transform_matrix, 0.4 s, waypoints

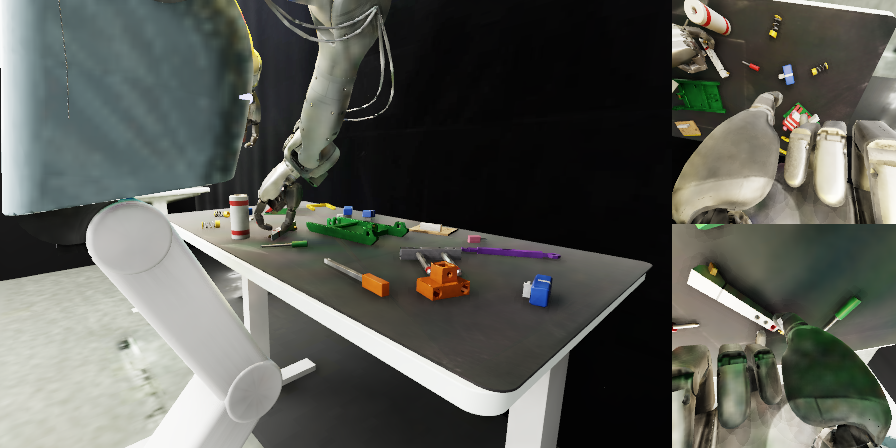R 297 65 25, 7 5 -100, 52 -85 0, 25, tips -36 -79 201, -32 -109 200, -18 -75 101, 2 -78 93, 20 -85 82. L 363 365 246, -40 -4 -92, 57 78 -28, 44, tips -50 75 198, -50 129 199, -21 77 100, 0 79 94, 18 86 83. Camera -139 -683 200, 63 75 -19, 77 -64 0
right matrix: 0.849 0.523 0.072 0.297 0.521 -0.852 0.049 0.065 0.087 -0.004 -0.996 0.025; gripper: 0.025; thumb: -0.036 -0.079 0.201; index: -0.032 -0.109 0.200; middle: -0.018 -0.075 0.101; ring: 0.002 -0.078 0.093; little: 0.020 -0.085 0.082
left matrix: -0.721 0.566 -0.400 0.363 0.630 0.776 -0.039 0.365 0.288 -0.279 -0.916 0.246; gripper: 0.044; thumb: -0.050 0.075 0.198; index: -0.050 0.129 0.199; middle: -0.021 0.077 0.100; ring: 0.000 0.079 0.094; little: 0.018 0.086 0.083

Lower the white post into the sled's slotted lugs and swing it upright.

right matrix: 0.849 0.523 0.073 0.297 0.521 -0.852 0.050 0.065 0.088 -0.005 -0.996 0.011; gripper: 0.024
left matrix: -0.722 0.565 -0.401 0.362 0.629 0.777 -0.037 0.365 0.290 -0.279 -0.916 0.246; gripper: 0.043
